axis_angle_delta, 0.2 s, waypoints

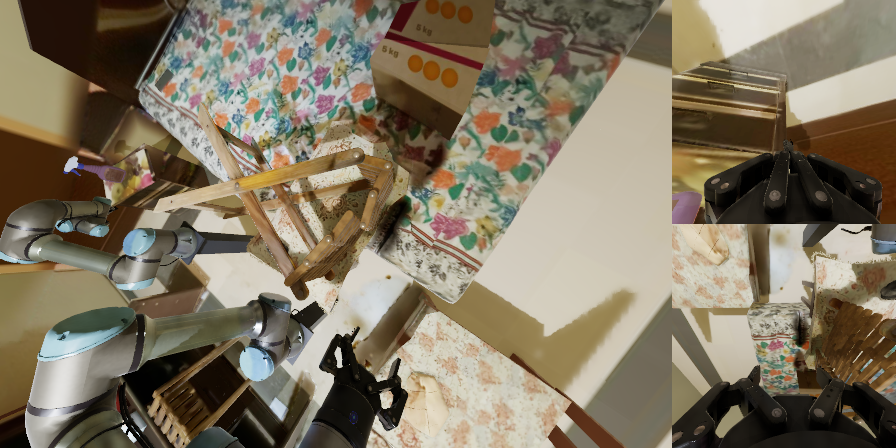R 372 -584 1004, 47 2 -88, 2 100 3, 87. L -250 1144 468, 21 51 -83, -93 38 0, 0. Camera 555 -513 1458, -6 28 -96, 54 -80 -27

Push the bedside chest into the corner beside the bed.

right gripper: 8.7
left position: 0.5 1.1 0.4; rotation: 0.24 -0.18 -0.95 1.5
